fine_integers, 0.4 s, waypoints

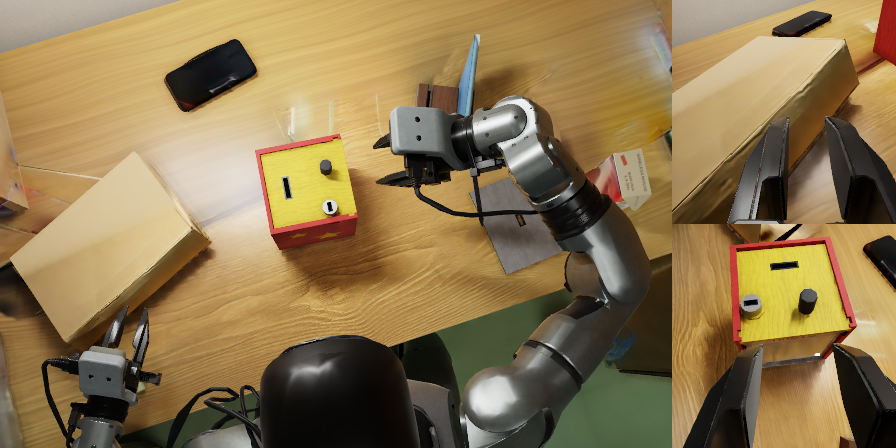R 305 -80 195, 7 78 -62, 100 -9 0, 36. L 178 262 95, 92 -28 -27, -31 -95 -10, 18. Camera 97 10 942, 19 -3 -98, -15 -99 0
30476,-7976,19467,-17743,-16123,-8566,3635,17835,26196,9491,23716,-4719,18237,1784

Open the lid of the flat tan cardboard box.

30496,-8002,19463,-17746,-16110,-8563,3558,16447,28005,6043,24862,-2728,17584,0
